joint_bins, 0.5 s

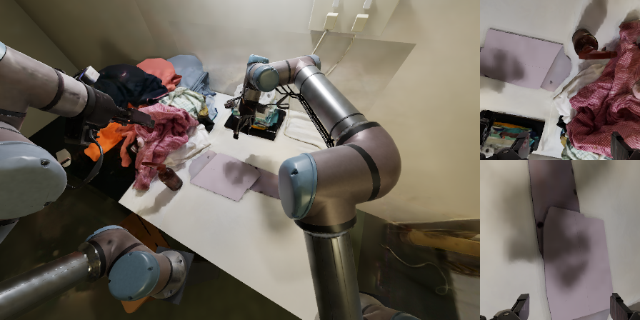R joints 113 -40 42 -70 -68 -46, 575 149 167, -45 22 -86, -79 36 50, 87. L joints 71 -126 112 -103 -82 -15, 379 396 424, 49 -1 -87, 2 100 0, 88. Camera 84 1 757, 51 18 -84, 19 -98 -10

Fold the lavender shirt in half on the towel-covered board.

done
